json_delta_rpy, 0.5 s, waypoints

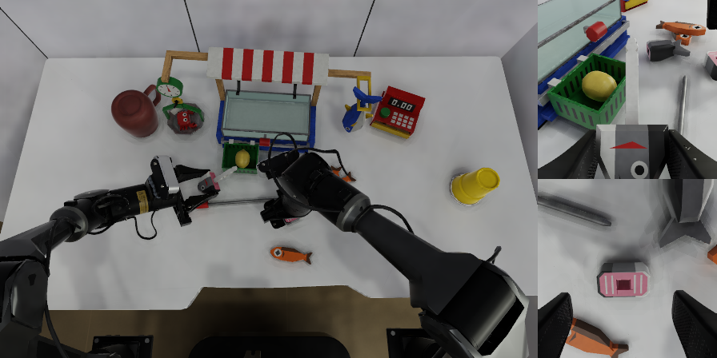R 287 -55 60, 0 1 -100, 40 -92 -1, 70. L 348 127 54, 33 -85 -42, -94 -35 -4, 46. Camera 127 2 757, 31 -1 -95, -2 -100 0

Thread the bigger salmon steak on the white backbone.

{"right": {"position": {"x": -1.0, "y": -0.6, "z": -27.5}, "rotation": {"roll": -0.1, "pitch": -0.1, "yaw": 0.0}}, "left": {"position": {"x": -0.1, "y": 0.0, "z": -0.1}, "grip": 0.35}}
